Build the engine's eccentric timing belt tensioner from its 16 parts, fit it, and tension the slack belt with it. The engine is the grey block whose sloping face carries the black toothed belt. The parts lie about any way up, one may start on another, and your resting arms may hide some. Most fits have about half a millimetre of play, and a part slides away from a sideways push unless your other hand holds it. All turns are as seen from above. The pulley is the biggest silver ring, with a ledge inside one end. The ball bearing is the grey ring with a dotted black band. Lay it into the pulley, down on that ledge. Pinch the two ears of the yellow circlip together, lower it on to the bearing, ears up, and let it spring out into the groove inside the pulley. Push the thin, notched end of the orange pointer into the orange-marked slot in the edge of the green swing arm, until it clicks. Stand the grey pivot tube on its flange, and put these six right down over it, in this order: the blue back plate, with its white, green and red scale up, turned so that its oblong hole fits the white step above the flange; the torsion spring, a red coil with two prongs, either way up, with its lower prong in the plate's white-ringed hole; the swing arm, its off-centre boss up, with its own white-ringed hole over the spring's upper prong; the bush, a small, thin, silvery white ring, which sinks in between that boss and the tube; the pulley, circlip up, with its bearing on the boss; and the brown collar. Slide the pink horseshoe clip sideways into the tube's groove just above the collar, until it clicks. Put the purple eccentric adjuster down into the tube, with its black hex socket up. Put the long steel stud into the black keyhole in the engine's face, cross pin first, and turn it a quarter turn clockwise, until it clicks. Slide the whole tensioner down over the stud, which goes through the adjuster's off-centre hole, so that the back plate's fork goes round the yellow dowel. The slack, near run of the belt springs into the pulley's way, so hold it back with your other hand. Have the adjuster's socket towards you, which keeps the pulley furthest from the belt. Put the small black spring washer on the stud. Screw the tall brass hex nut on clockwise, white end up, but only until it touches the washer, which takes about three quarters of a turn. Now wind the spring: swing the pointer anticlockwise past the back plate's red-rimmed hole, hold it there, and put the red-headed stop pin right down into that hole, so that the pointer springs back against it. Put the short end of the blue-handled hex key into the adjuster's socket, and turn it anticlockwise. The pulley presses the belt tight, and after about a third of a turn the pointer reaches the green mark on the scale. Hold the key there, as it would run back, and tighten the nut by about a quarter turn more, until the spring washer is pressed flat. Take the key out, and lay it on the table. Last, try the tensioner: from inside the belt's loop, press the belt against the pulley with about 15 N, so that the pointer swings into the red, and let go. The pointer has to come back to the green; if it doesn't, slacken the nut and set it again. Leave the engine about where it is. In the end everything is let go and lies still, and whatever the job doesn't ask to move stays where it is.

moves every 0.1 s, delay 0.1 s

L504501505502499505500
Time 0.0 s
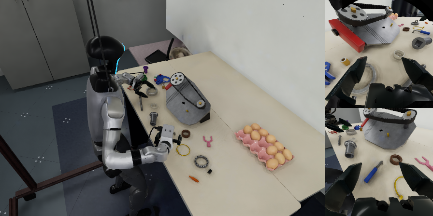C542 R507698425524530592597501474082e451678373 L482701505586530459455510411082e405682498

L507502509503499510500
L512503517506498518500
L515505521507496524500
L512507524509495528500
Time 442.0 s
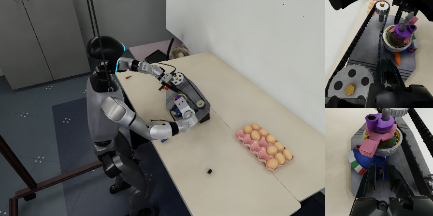C542 R528698468493542590583452529020e489675407 L520690492573557463433548443000e442658515

R502503501 L503495502
R502502501 L503495502
R502502501 L503495502
R502502501 L503495502
R502503501 L503495502
R502503501 L503495502
R502503501 L503495502
R501500501 L503495502
R500498500 L503495502
R500499500500501501514 L503495502
R500500500500500501509 L503495502
R500500499500500500507 L503495502
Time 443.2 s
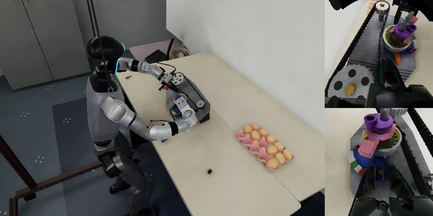C542 R528698468495543590584453527029e489675407 L520690492573557463433548443000e442658515

R498500500 L503495502
R497499500 L503495502
R497501500 L503495502
R497501500 L503495502
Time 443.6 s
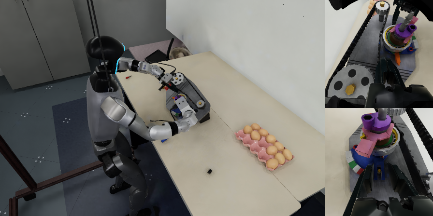C542 R528698468496542590584452527029e489675407 L520690492573557463433548443000e442658515

R498502499 L503495502
R498502499 L503495502
R498502499 L503495502
R498502499 L503495502
R498502499 L503495502
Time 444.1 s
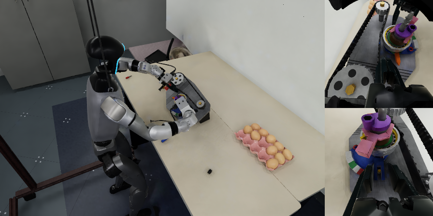C542 R528698468496542590584452527029e489675407 L520690492573557463433548443000e442658515

R497501500 L503495502
R497501500 L503495502
R498501500 L503495502
R498502499 L503495502
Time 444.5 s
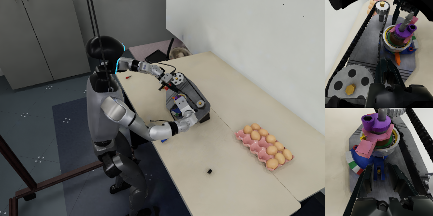C542 R528697468496542590584452527029e489675407 L520690492573557463433548443000e442658515

R498502499 L503495502
R497501500 L503495502
R497501500 L503495502
R496494491 L499497500
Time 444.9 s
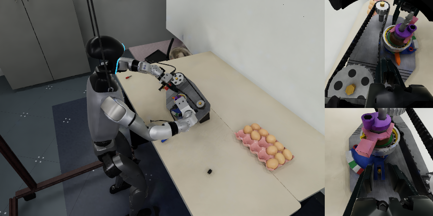C542 R528698468496542590584452527029e488675406 L520690492573557463433548443000e442658516

R495488483 L496498498
R495485474502507503507 L493499496
R496485469505514503507 L490501495
R498487466508523503500 L485493492
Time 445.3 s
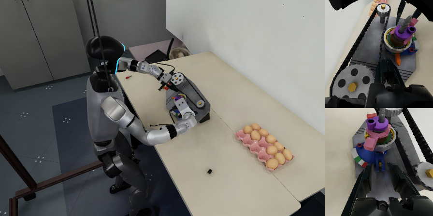C542 R528695461500543590586453522033e485677400 L519688492576554465437551442000e440657516

R502487467509528503500 L481485488499501503500
R504489466509532503500 L479477486497501505534
R506490464509533503500 L480472487496501505534
R505492463509533503500 L479483513491493511523
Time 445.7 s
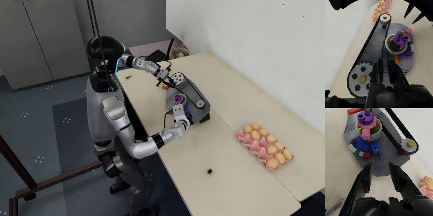C542 R528693448531535588589457485035e472684389 L516678491578553468439554441020e437653518

R505493462508533503500 L478495537486485516505
R504495461508533504500 L478504555481479520500
R504497460507533504500 L478508561479477521500
R503499459507533504500 L477510563478476521500
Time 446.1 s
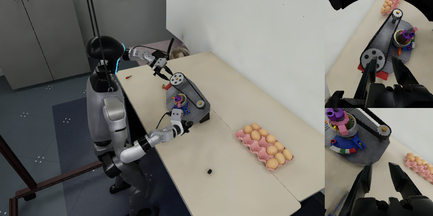C542 R530691436564527572576465446035e460688388 L509673506576560476447537424033e432647520

R503501458506533504500 L477512564478476520500
R504503459506533505500 L480530554481479517500
R505505460506532505500 L481551545484483516500
R507508461506532506500 L486564525490491511500
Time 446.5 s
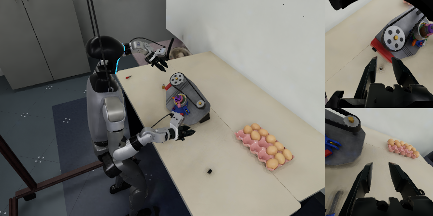C542 R532690422587525543548475416035e453692394 L504678528571569483468510406033e431646520

R509508463506532505500 L490563512494496507500
R510511464507533506500 L493551502497499504500
R511513465507533506500 L495538500498500503500e502522496
R511516465506532507500 L494523498498501503500e501515497
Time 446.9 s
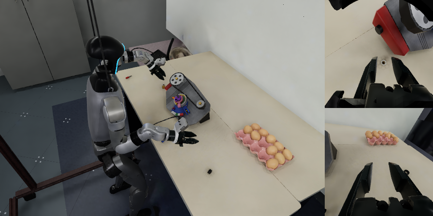C542 R537691409596526507511486402035e454694404 L501697533567572484474503403033e433653519

R511517466506532507500 L495512498498501502500
R511517467507532507500 L496505497
R512517468507531507500 L495508495497502503500
R512516468506531507500 L494508494497502503500
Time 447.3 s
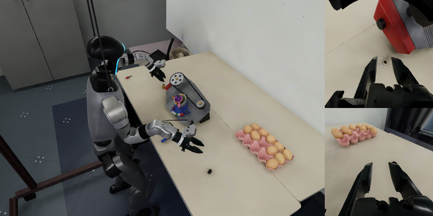C542 R543695395588534466465497406035e465691417 L502699534568572485475504403033e433656518

R512516469507531506500 L494508494497502503500
R511515472507529506500 L495507493497502503500
R511514474506527505500 L495507494497502503500
R510511481504521504500 L494507494497502503500
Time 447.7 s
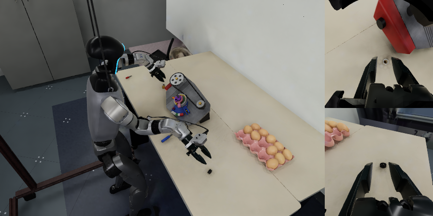C542 R547698384568542440434501425035e475685422 L501699534568572485475503403033e433656518

R509509489503515503500 L494507494497502503500
R507504498501506502500 L495507494497502503500
R507500503 L495507494497502503500
R507496506499497499500 L495507494497502503500
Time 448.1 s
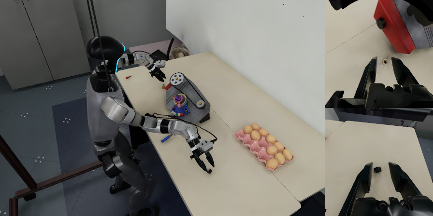C542 R548702378552549430420500441035e483680422 L501699534568572485475503403033e433656518

R508494506498496498500 L494507494497502503500
R508493507498496497500 L494508494497502503500
R508493507498496497500 L495507495498501502500
R508493507498495498500 L496506495498501502500
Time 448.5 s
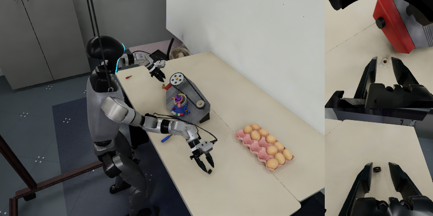C542 R548702378552549430419500441035e483680422 L501700534567572484475503403033e433656518

R507494507498495498500 L496505495498502502500
R507494507498495499500 L496504496498501502500
R508494507498496498500 L496504497498501502500
R507495507498496499500 L497504497
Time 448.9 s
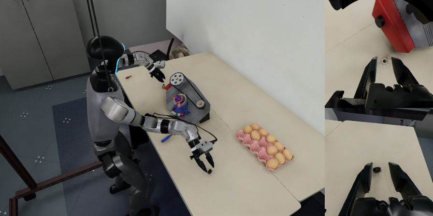C542 R548702378552549430419500441035e483680422 L501700533567572484474502403033e433656518

R508494507498496498500 L496504497
R508493506498496498500 L496505496498501502500
R508493507498495498500 L496505496498501502500
R508493507498495498500 L496505495498501502500
R508493507498495498500 L496505496498501502500
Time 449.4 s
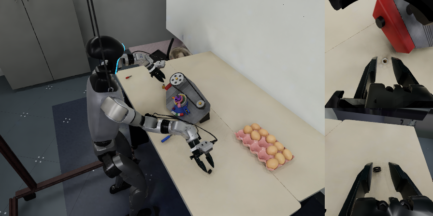C542 R548702378551549430419500441035e483680422 L501700533567572484475503403033e433656518

R508493507498496498500 L496505496498501502500
R508493507498496498500 L496506496498501502500
R506495505498497498500 L496505496498501502500
R506495505498497498500 L496505496498501502500
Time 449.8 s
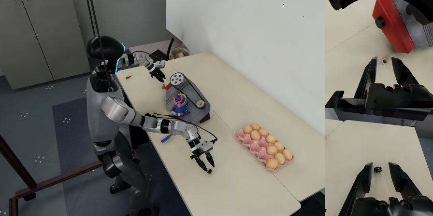C542 R548702378552549430420500440035e483680422 L501700533567572484475503403033e433656518

R505495505498497499500 L496506496498501502500
R505496505499497499500 L496505496498501502500
R505496505499497499500 L496505496498501502500
R505496505499497499500 L496505496498501502500
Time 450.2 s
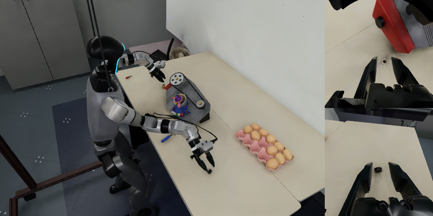C542 R548702378552548430420501440035e483680422 L501700533567572484475503403033e433656518

R505496505498497499500 L496506496498501502500
R505496505498497499500 L495506496498501502500
R505496505498497499500 L496504497
R505496505499497499500 L497503497
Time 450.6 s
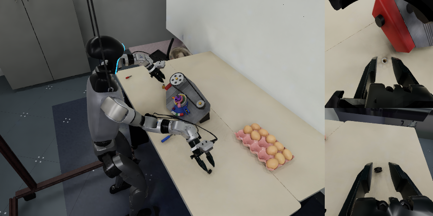C542 R548702378553548430420500440035e483680422 L501700533567573484475502403033e433657518

R505496505499497499500 L497503498
R504497504 L497503498
R503497503 L498503498
R503497503 L497503498
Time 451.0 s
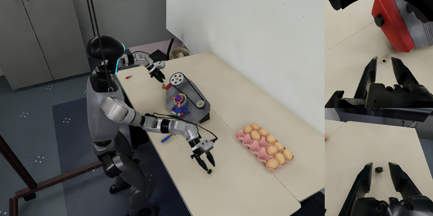C542 R549701379553548431421500439035e483680422 L501700533567573484474502403033e433657518

R503498502 L497503498
R502498502 L497503498
R502498502 L497503498
R502498502 L497503498
R502498502 L497503498
R502498502 L497503498
R502498502 L498502498
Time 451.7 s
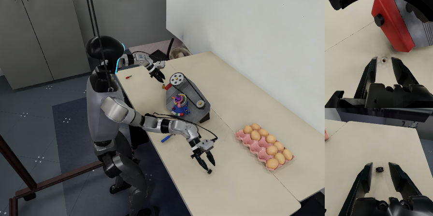C542 R549701379554548431421500439035e483680422 L500701533567573484474502403033e433657518

R502498502 L498502498
R502498501 L498502498
L498502498
L498502498
L498502498
R500505500500496500500 L499508498
R500510500500493500500 L499513498
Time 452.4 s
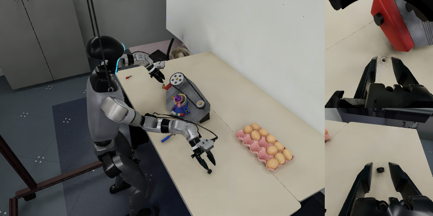C542 R550701380556547432422501437035e482680421 L500701533566573483474501403033e433657518

R498514499499492500500 L500516499
R499516500500492500500 L501517499
R499515500500495499500 L501516500
R500513499 L499516501
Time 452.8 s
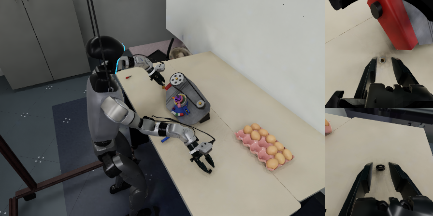C542 R549706379562547437428500430035e480683420 L500706532566573482474500403033e434659517

R499512500 L499513501
R498512500 L499511501
R497508497 L500507501
R497506498 L499505500
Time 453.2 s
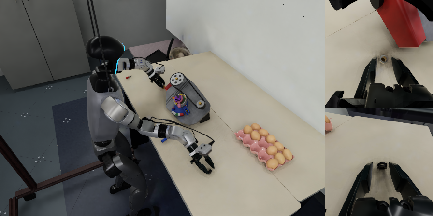C542 R550708380563546437429501429035e479684419 L500710532567573482474500403033e434661517

R497505497 L499503499
R497504497 L500502499
R497504497
R497503497
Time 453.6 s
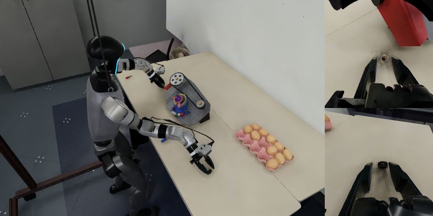C542 R550709380563546438429501429035e479684419 L500710532566573483474500403033e434661517

R497503497
R497503497
R497503497
R497503497
R497503497
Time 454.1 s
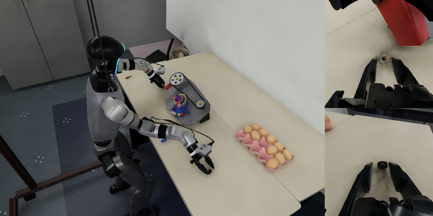C542 R550709380563546438429501429035e479684419 L500710532566573483474500403033e434661516

R498502498
hold
hold
R499501499500500500464 L500500500500499501466
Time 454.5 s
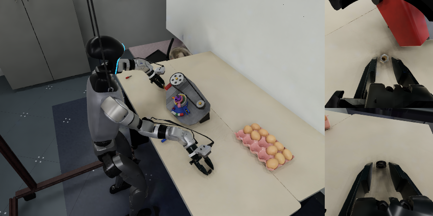C542 R549709379562547437429501430035e479684419 L500710532566573483474501403033e435661516

R499500499500500500464 L500500500500499501466
R500500500500499500479 L499500500500500501481
R500500500500499500479 L500500499500500500483
R500500500500500500479 L500500499500500500483
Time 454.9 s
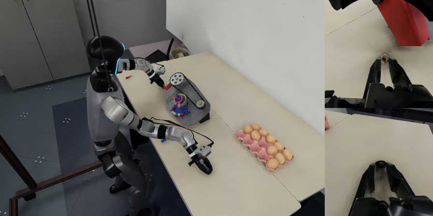C542 R549710379563547437429501430021e479684419 L500710532566573483474500403017e435661516

L500500499500500500483
hold
hold
hold
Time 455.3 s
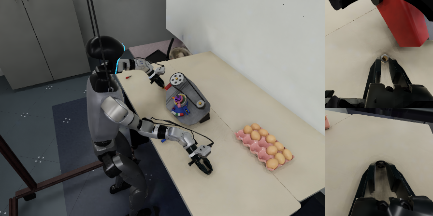C542 R549710379563547437429501430021e478684419 L500710532566573483474501403017e435661516

hold
hold
R500490501 L499491501
R500480501500499500490 L499482501
R501473505498490497490 L500470500
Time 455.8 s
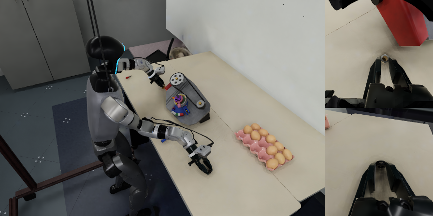C542 R549707379562547438429501430021e478685419 L499709533564575484474501403017e434659517

R501473509495482495490 L503462497
R500476513492474494490 L502450495499501498490
R500478516492469493490 L501440493499501497490
R500481519491466494490 L497443477503504490490
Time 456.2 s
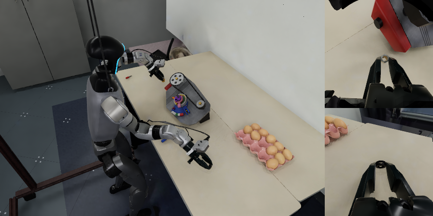C542 R548701382580540454450499413021e473688414 L500692533566574485474503403017e429653519

R500481520491465495490 L493452461506506484490
R498486522491465500490 L492468443510510477490
R496490522491466503490 L496475434512512470490
R494495521491467507490 L498479434511512469490
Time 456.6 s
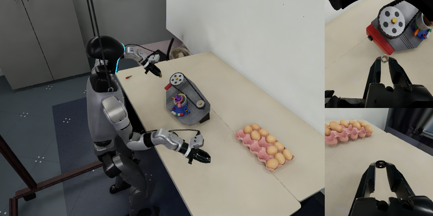C542 R548696387592534482485489402021e467691404 L495684522575565488471517406017e419647519

R492498520491468510490 L501476440510512469490e480502495
R489501518490470514490 L502478455508509474490e488510497
R487504516490472517490 L501482469509506479490
R486507514491475521490 L503486484506503487490
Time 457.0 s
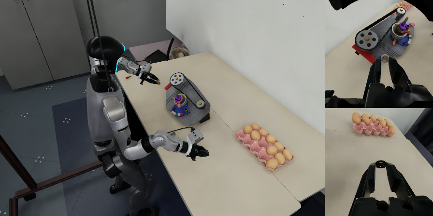C542 R545694395588545514527477407021e467686390 L493680503589543485468536412017e411646517

R485510511491478523490 L501493492503502494490
R484513509491482527490
R484512509491484529490
R484514507492489531490
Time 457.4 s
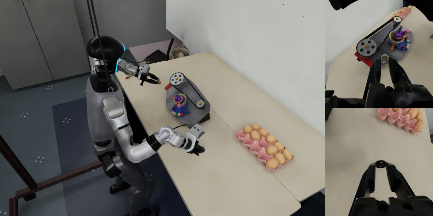C542 R540697401561574530563478426021e475674380 L494678500592536484469541414017e410647517

R483517504492492533490
R484518502494497530490
R485519499495500527490
R489520498497502517490
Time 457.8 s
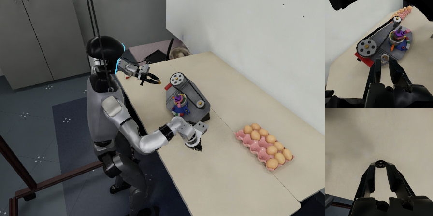C542 R535702405528592527575497434021e484664381 L494678500592536484469542415017e410647517

R495519495498502509490
R500510496500502503490
R504502496
R505496496501503498490
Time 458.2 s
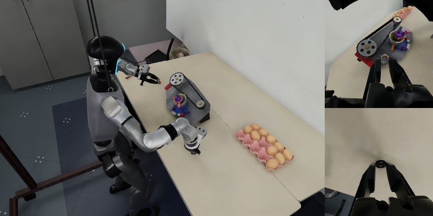C542 R533708404518595524576503435021e486663383 L494678500592536484469542415017e410647517

R506494498502503497490
R506493498502503497490
R505494498502503498490
R505494497502503498490
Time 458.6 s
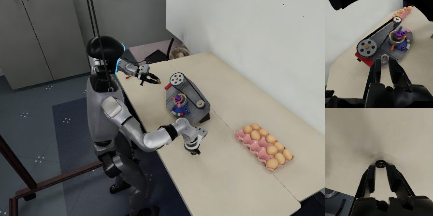C542 R533709404518595524575503434021e486663383 L494678500592536484469542415017e410647517

R505494497502503498490
R505494497502503498490
R505494497502503497490
R505494497502503497490
R505494498502503497490
R506494498502503498490
R505494497502503498490
R505494497502503498490
